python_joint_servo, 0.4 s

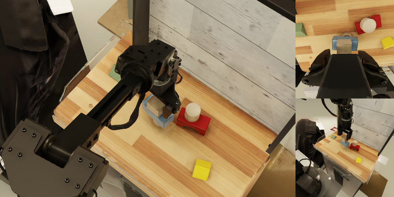R joints 10 4 24 2 63 13, 282 46 102, -3 0 -100, -10 -100 0, 56. Camera 11 -147 849, 32 25 -91, 62 -79 0
arm.servo_j([0.173, 0.078, 0.410, 0.043, 1.107, 0.231])
arm.gripper.move(0.056)

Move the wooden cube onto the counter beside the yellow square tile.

arm.servo_j([0.175, 0.107, 0.421, 0.043, 1.064, 0.237])
